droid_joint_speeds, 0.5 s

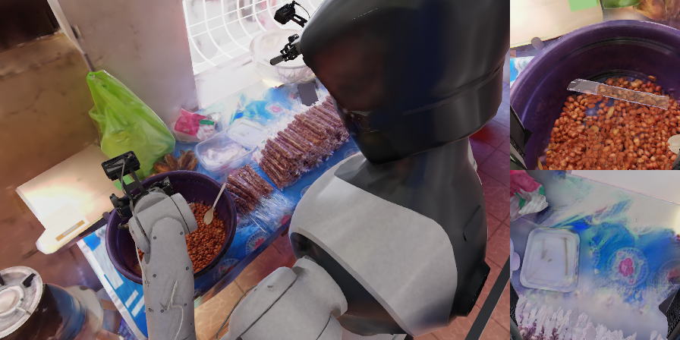R joints -32 -38 77 -99 -29 6 80, 562 -350 288, 77 20 -60, 24 -97 -2, 121. L joints 69 -54 -87 -135 58 21 -80, 462 247 200, 82 -11 -56, -14 -99 -1, 121. Camera -38 334 814, 45 -43 -78, -69 -72 0

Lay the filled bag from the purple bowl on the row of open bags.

[0.11, 0.15, -0.21, -0.11, 0.09, 0.28, 0.09, 0.00, -0.03, 0.30, 0.01, 0.19, -0.49, -0.49, 0.19, 0.14]
